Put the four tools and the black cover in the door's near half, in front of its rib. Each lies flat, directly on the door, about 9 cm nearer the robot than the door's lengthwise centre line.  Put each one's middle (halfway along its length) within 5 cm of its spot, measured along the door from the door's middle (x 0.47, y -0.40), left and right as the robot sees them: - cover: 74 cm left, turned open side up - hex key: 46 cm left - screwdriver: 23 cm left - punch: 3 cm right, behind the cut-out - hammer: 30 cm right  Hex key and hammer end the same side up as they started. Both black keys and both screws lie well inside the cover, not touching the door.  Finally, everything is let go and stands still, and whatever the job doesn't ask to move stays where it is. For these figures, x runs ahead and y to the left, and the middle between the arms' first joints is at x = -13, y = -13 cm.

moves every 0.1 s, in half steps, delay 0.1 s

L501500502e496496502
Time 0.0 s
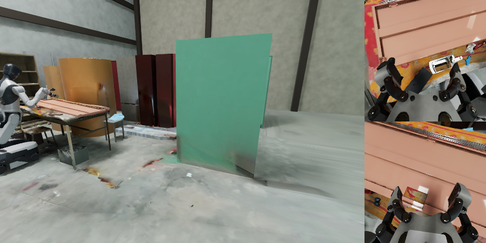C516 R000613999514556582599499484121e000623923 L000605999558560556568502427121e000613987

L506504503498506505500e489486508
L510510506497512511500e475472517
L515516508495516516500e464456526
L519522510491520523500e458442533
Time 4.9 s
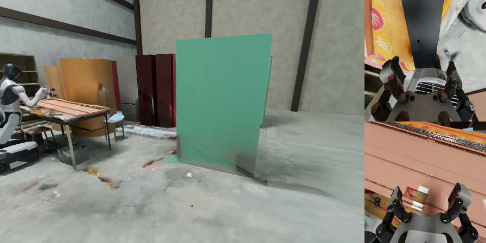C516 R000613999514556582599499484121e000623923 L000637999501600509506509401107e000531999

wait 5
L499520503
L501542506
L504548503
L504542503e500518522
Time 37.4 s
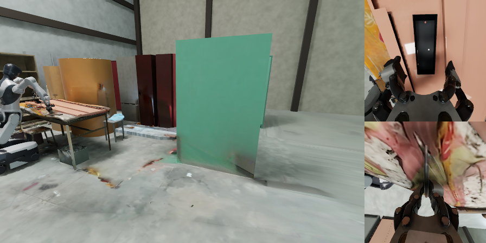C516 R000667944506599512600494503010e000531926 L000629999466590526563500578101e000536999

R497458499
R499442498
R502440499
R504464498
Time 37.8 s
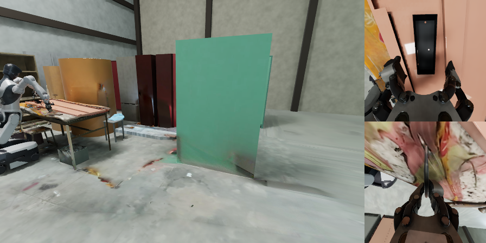C516 R000659943505599512600494503010e000526927 L000629999466590526563500578101e000536999

R504486500e494490510
Re500498509
hold
hold
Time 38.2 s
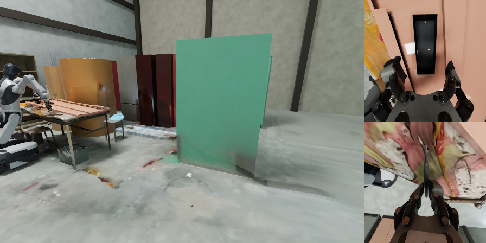C516 R000656943506599512600493503010e000523929 L000629999466590526563500578101e000536999

hold
R489498526500494500490
R479494551500488500490
R476492567500484500490
R478490566500482500490
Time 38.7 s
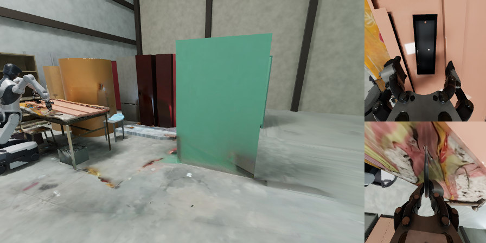C516 R000656950505599512599494508010e000522930 L000629999467590526563500578101e000536999

R478492566499482498490
R478492566499482498490
R476494567500484500490
R478494566500484500490
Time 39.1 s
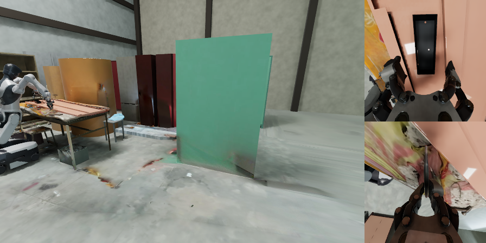C516 R000654963504599512598493520010e000521934 L000629999467590526563500578101e000536999

R478494566499482498490
R478494566499482498490e497498538
R476496567497482499490e496500540
R478498566497482499490
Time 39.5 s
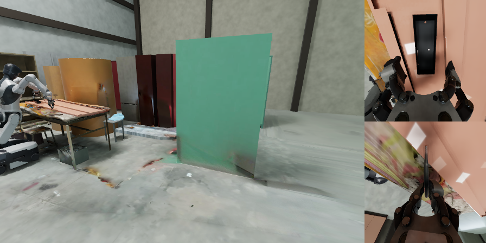C516 R000653976503599512595493532010e000521940 L000629999467590526563500578101e000536999

R479498567499484498490
R478496566499484498490
R478496566499482498490
R478498566500482500490
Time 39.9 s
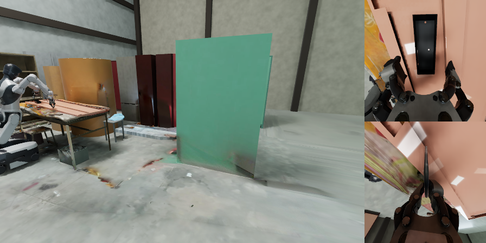C516 R000652989502599511590493543010e000522948 L000629999467590526563500578101e000536999

R478498566500484500490
R480498565499484498490
R479498567499482498490
R479498567499482498490
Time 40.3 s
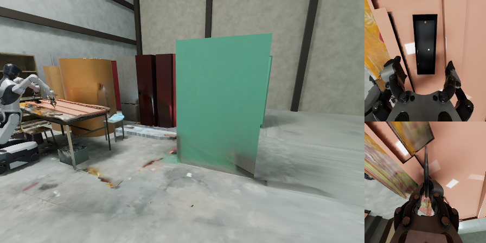C516 R000652999501599511584493553010e000523955 L000629999467590526563500578101e000536999

R478498566499482498490
R478498566499482498490
R478500566499484498490
R479500567499484498490
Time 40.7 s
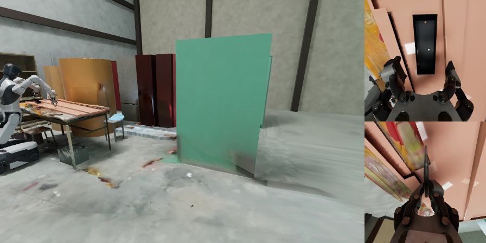C516 R000652999500599511577493563010e000526964 L000629999467590526563500578101e000536999

R479502567499482498490
R479502567499482498490
R478502566499484498490
R479504567501484497490
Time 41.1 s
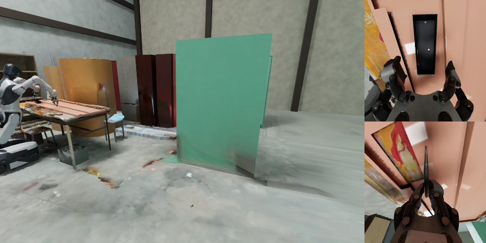C516 R000652999499600510569493572010e000529973 L000629999467590526563500578101e000536999

R479504567501484497490
R480504560499484498490
R487502540499490498490
R492514529501494497490
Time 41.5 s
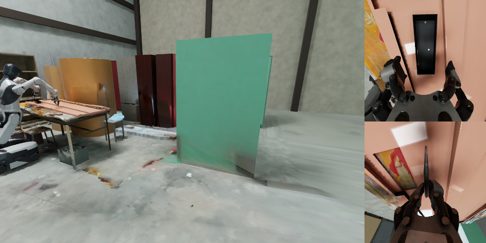C516 R000652999500600509561493579010e000534981 L000629999467590526563500578101e000536999

R494522523502494499490e505526513
R492524520e506528512
R495520516500496500490
R500518509
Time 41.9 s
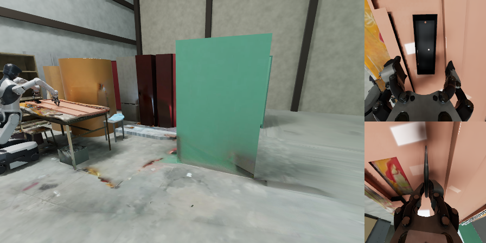C516 R000656999500600510558492581010e000538984 L000629999467590526563500578101e000536999

R500516504
R501512502
R502510504
R502510504
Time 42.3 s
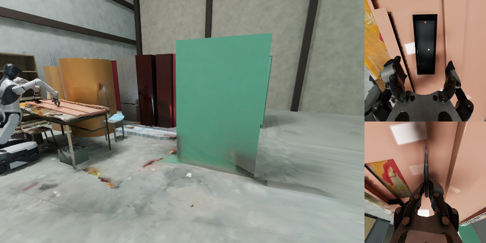C516 R000660999500600509557493582010e000541985 L000629999467590526563500578101e000536999

R500512504
R499508503
hold
hold
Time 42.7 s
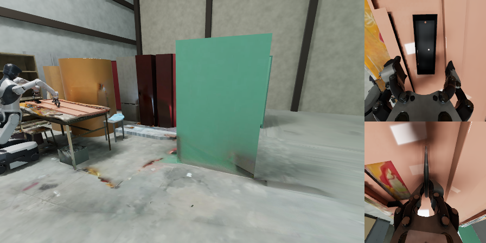C516 R000662999500600509557493582010e000542986 L000629999467590526563500578101e000536999

hold
hold
R501500502500500500514
R501500502500500500511
R501500502500500500509
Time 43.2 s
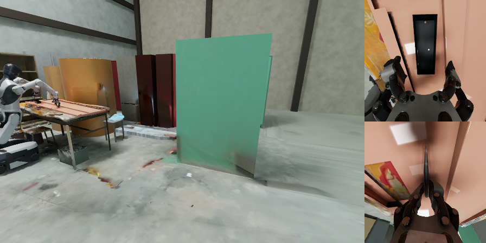C516 R000662999500600509557492582015e000542986 L000629999467590526563500578101e000536999

hold
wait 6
R501470497
R503442496
R518442482501500497525
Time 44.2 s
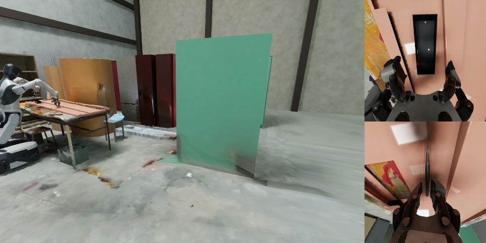C516 R000659999499600509557493582020e000540985 L000629999467590526563500578101e000536999

R533460460500498496525
R540480443498496496516
R542490442498496496500
R540498439498496496500
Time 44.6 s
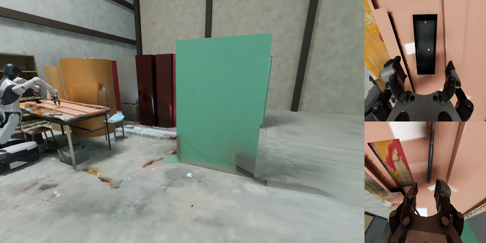C516 R000652999502600508554492584044e000534978 L000629999467590526563500578101e000536999

R540500439498496496500
R540498439498498496500
R540498439500498496500
R538498439500496496500e526492450
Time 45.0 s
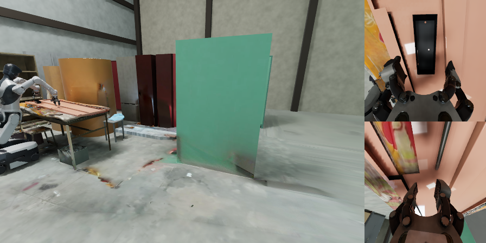C516 R000652999505600506550492586045e000531971 L000629999467590526563500578101e000536999

R538498439499496498500
R538498439499498498500
R537500438498498496500
R537500440498496496500
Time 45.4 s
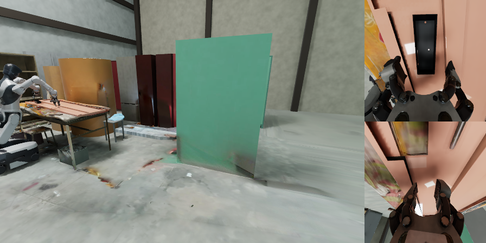C516 R000652999508600505546492588045e000529962 L000629999467590526563500578101e000536999

R537500440499496498500
R538500439501496497500
R538500439500496496500
R536500439498498496500
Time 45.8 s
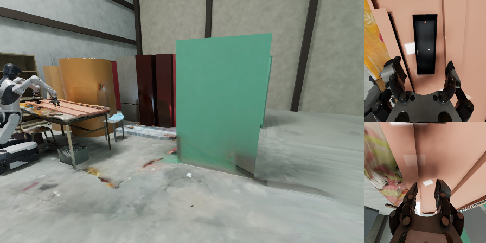C516 R000652999511599504542492590045e000528953 L000629999467590526563500578101e000536999

R537500440498498496500
R537500440500496496500
R537500440501496497500
R536500439501496497500
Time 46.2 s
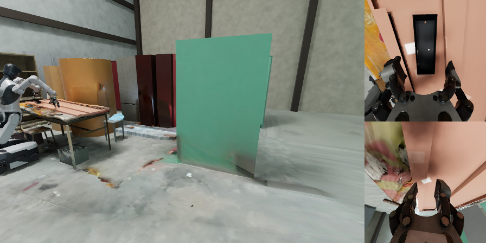C516 R000652989514599503538492592045e000527946 L000629999467590526563500578101e000536999

R538500439500496496500
R536500439498496496500
R535500441498496496500
R537500440500496496500
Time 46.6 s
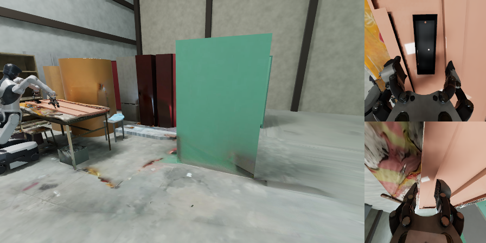C516 R000652977517599503534492594045e000527939 L000629999467590526563500578101e000536999

R538500439500496496500
R537502438
R538502439500498496500
R538500439499496494500
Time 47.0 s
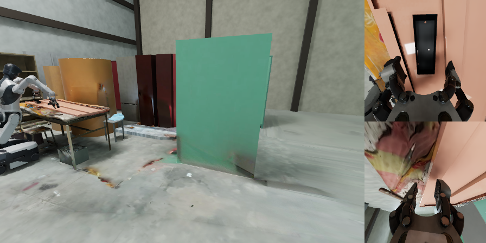C516 R000652965519598503530491595045e000527935 L000629999467590526563500578101e000536999

R536500439498496496500
R538500439498496496500
R540502439500496496500
R537502438500496496500
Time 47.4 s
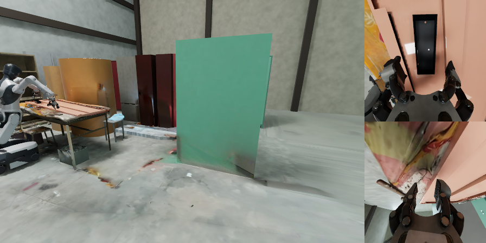C516 R000651953523597503525491596045e000527932 L000629999467590526563500578101e000536999

R537502436498496496500
R537502438498496496500
R537502438500496496500
R537502436500496496500
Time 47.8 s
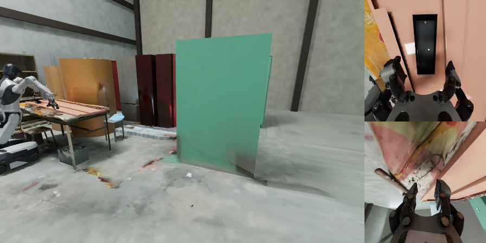C516 R000651941526597503521491597045e000529930 L000629999467590526563500578101e000536999

R537502436498496496500e509514495
R536502439498496496500e510518497
R536504434497496495500
R535506432497496495500
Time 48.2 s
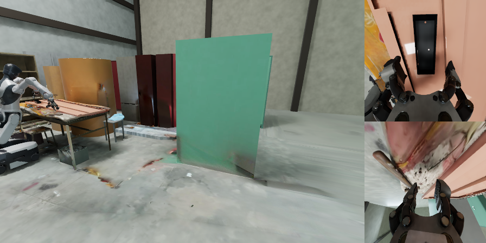C516 R000651930529596504517491598045e000532928 L000629999467590526563500578101e000536999

R533506433498496496500
R519504459
R517504464499498498500
R522504464
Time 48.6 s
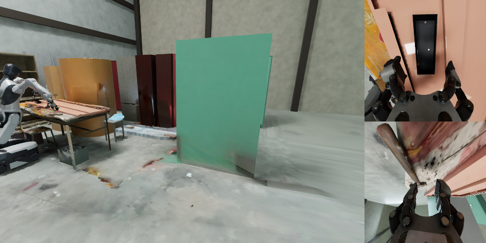C516 R003651920531595504514491599045e000536926 L000629999467590526563500578101e000536999

R521506458499498498500
R509506475
R507504478
R510504479499498498500
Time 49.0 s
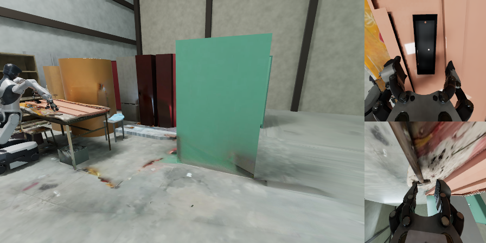C516 R007651914533594504512491599045e000539924 L000629999467590526563500578101e000536999

R510504477
R505504479
R505504484
R504504487500498500500
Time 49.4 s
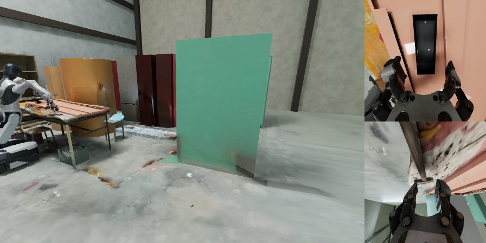C516 R009651911534594504511492599045e000540922 L000629999467590526563500578101e000536999

R504504487
R503504485
R502504487
R500504491
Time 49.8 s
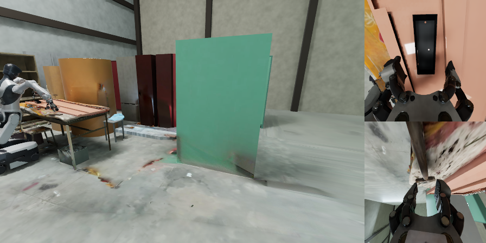C516 R010651909534594505510492599045e000542922 L000629999467590526563500578101e000536999

R497504495
R496504497e502502508
R496504497e502502508
R498502496
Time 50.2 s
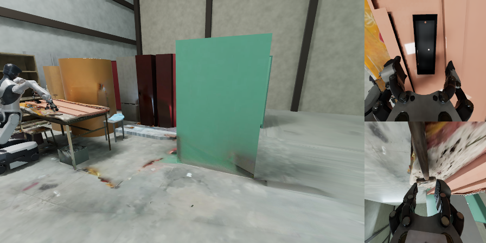C516 R010652908534594505510492599045e000542922 L000629999467590526563500578101e000536999

hold
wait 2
R504518503495496498500
R508534503490494498500
R508544503488494499500
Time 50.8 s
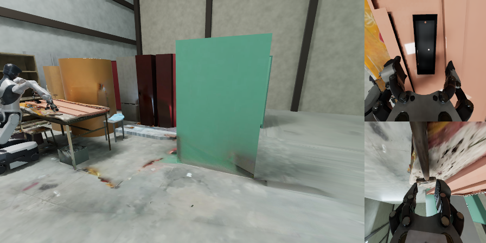C516 R011653908534594502508494600045e000544923 L000629999467590526563500578101e000536999

R509546500487494500500
R509540500491496500500
R510534497
R507524496
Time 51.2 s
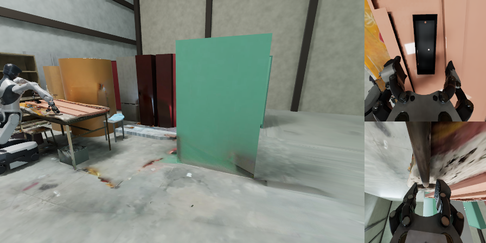C516 R014661909535594497504502600045e000550923 L000629999467590526563500578101e000536999

R503518496
R499510498500500500460
R498504496500500500460
R498502496500500500467
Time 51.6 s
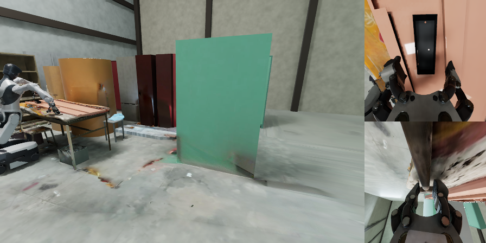C516 R015663909535594497504502600027e000553922 L000629999467590526563500578101e000536999

R499502498500500500479
R499502498500500500479
R499502498500502500479
R495480498
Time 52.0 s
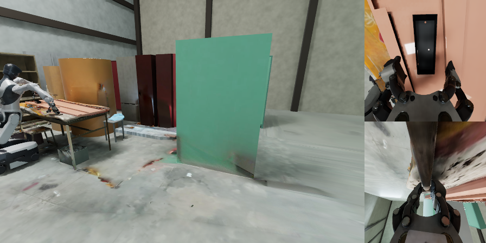C516 R015663908535594497504502600022e000553922 L000629999467590526563500578101e000536999

R490458498
R496440500
R499434503
R501458502
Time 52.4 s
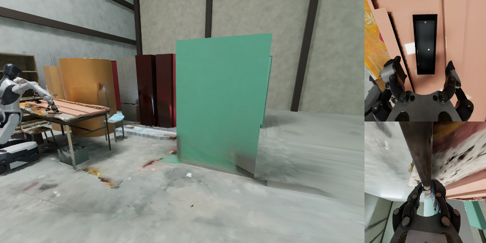C516 R012656908534594497505502600021e000547924 L000629999467590526563500578101e000536999

R503482501
hold
hold
hold
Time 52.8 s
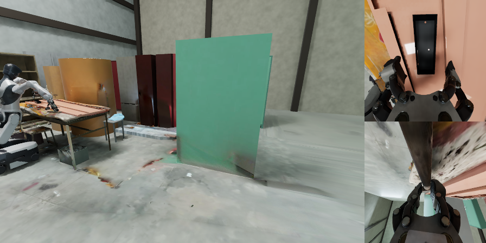C516 R012653908535594497505502600021e000543925 L000629999467590526563500578101e000536999

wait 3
R495500525501502502490
R487500554503504501490
R486498573503504501490
R485498571503504501490
R485500571503504501490
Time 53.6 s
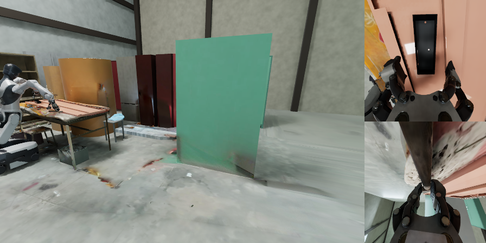C516 R010652918534594497509500600021e000541928 L000629999467590526563500578101e000536999

R482500570503504501490
R483500572503504501490
R484500569501504502490
R484500569502504504490
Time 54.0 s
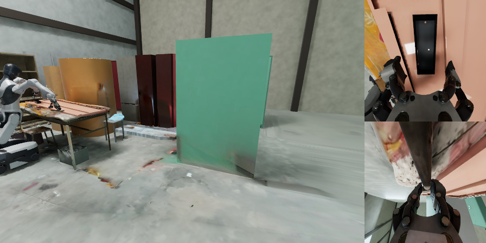C516 R007652932534594497513499599021e000538932 L000629999467590526563500578101e000536999

R484500569503504501490
R485500571503504501490e497494533
R482502570503504501490e498496535
R483502567501504502490
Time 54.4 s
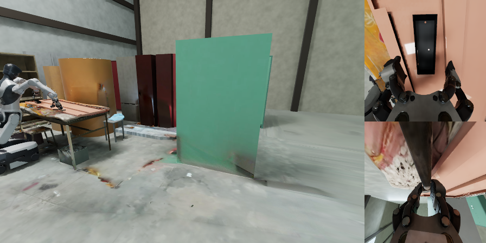C516 R004652945533594498517496598021e000537937 L000629999467590526563500578101e000536999

R481502568501504502490
R485500571503504501490
R484500569503504501490
R484502569501504502490
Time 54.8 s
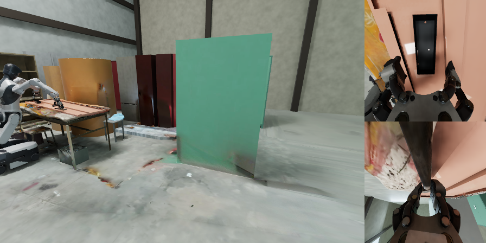C516 R001652959532595498521495598021e000536942 L000629999467590526563500578101e000536999

R484502569501504502490
R487500570503504501490
R486500568503504501490
R486500568502504499490
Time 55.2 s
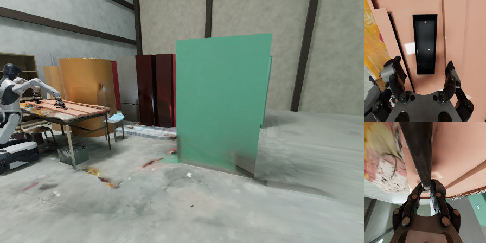C516 R000652972531595498525494597021e000538948 L000629999467590526563500578101e000536999

R484502569502504499490
R484502569501504502490
R484502569501504502490
R486500568503504501490
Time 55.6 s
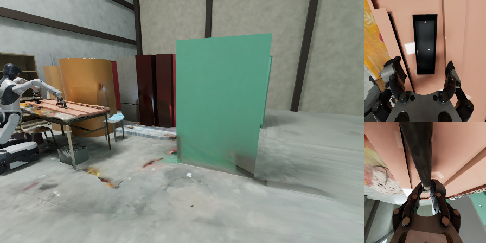C516 R000651986530595498529493595021e000540955 L000629999467590526563500578101e000536999

R486502568503504501490
R486502568502506499490
R485502562
R490502541500502500490
